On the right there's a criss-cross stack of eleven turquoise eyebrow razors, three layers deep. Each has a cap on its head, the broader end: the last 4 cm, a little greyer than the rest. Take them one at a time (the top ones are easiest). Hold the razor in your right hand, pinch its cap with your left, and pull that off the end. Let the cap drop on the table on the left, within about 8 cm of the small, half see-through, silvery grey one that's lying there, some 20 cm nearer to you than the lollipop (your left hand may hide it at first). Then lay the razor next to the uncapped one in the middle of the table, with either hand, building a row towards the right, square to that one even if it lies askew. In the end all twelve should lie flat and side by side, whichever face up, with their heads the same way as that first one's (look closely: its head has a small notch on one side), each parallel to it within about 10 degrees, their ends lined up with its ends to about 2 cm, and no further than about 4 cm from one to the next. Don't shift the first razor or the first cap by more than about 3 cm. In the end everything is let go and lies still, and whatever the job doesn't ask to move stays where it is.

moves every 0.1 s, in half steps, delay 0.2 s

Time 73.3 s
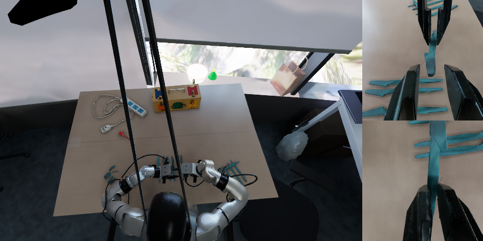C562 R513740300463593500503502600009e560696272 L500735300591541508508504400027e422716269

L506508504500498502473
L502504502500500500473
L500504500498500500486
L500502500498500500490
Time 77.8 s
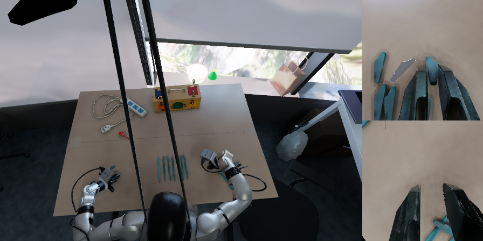C562 R542744313470596500534511594023e562688271 L415751300543570557580499440011e410698236

R610492502518404471500
R600492501512416467500
R590494498506426466500
R566494497502450470500
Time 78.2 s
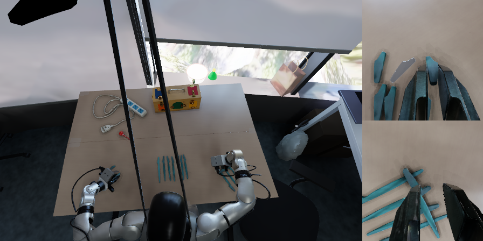C562 R558743313483598500484497599023e563688269 L415751300543570557580499440011e410698236

R548494497500466476500
R530496496501484486500
R516498499499494492500
R508498499
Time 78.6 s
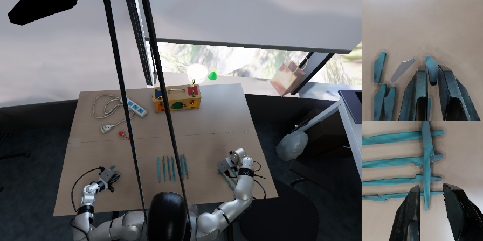C562 R568743313498600498454501589023e562689272 L415751300543570557580499440011e410698236

R510496499
R508496501
R508496501
R506498502
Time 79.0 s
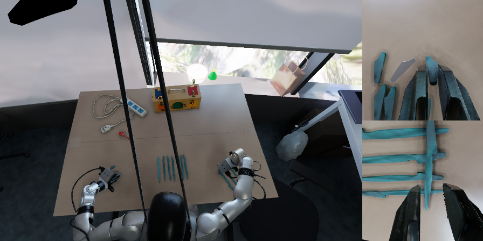C562 R568743313500600498452502588023e561688272 L415751300543570557580499440011e410698236

hold
hold
hold
hold
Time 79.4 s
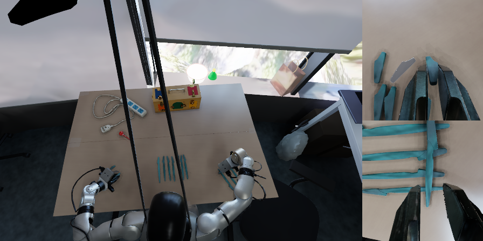C562 R569742313501600498453502588023e561688272 L415751300543570557580499440011e410698236

R498516500 L500500500500500500518
R496534498 L500500500500500500518
R498554496 L500500500500498500514
R500566496
R502556498
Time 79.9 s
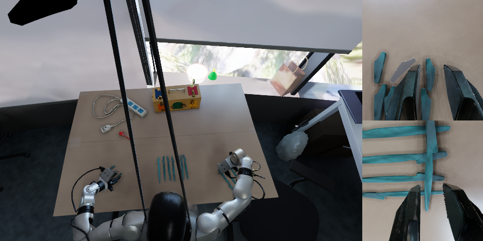C562 R568746313501600498452502588023e561690273 L415751300543570557580498440026e410698236

R506542498
R508522495
R506512494
R504506494500500500477
